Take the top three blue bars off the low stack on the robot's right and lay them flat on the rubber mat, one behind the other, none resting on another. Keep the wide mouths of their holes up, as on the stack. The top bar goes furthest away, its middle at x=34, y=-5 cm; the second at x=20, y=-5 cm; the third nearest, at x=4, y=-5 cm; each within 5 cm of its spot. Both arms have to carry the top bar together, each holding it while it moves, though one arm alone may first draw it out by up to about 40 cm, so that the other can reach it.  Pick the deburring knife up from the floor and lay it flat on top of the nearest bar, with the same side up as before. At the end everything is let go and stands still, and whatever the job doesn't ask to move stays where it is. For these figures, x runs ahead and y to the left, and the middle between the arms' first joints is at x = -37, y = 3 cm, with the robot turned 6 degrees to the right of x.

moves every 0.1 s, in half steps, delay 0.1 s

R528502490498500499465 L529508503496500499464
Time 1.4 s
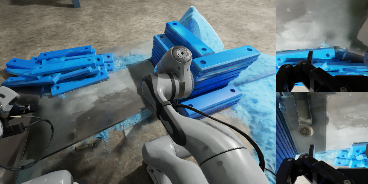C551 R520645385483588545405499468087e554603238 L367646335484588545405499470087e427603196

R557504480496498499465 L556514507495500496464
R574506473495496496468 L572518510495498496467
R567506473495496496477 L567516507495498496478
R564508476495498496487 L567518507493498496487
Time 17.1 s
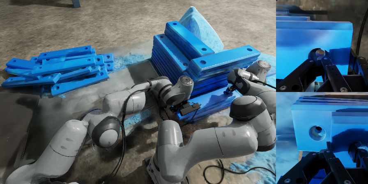C551 R677710419503598520407510464033e608619310 L571715376510599504408511463035e461633312

R486452483 L490434484
R479446479 L483430480
R484468484 L490452486
R495492494 L499478496
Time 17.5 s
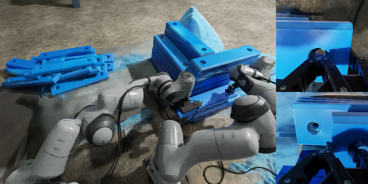C551 R674701416503598520407510464033e605615307 L568705374510599504408510463035e458626311

R504508501 L510496501
R506504502 L510492503
R504498501 L508486502
L508486502
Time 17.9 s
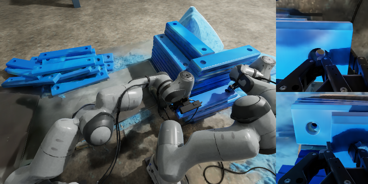C551 R674701416503598520407510464033e605614306 L568705373510599504408511463035e457624312

L506488502
L506490502
L506490502
L506492502
L506492502
L506492502
L506492502
L506492502
L506492502
L506492502
L506492502
R475500488 L478488489
R448496477 L451486476
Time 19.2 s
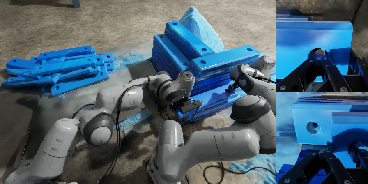C551 R673700416503598520407510464033e604613305 L568704373510599504408511463035e456622311

R431492468 L430482469
R431490466 L432484470
R438492470 L439488468
R438494470 L441488469
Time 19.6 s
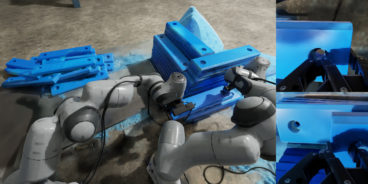C551 R661699410503598520407510464033e599605298 L555702367510599504408511463035e445608309

R436492471 L436486469
R436490471 L436486469501498496490
R438492470 L438486470
R438492470 L438486470
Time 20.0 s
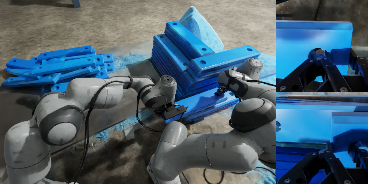C551 R649697405503598519407510463033e593598292 L543700362510599504408511463035e436598305

R438490472 L438486472
R437488474 L440486472
R437488474 L438486470
R436490471 L438486470
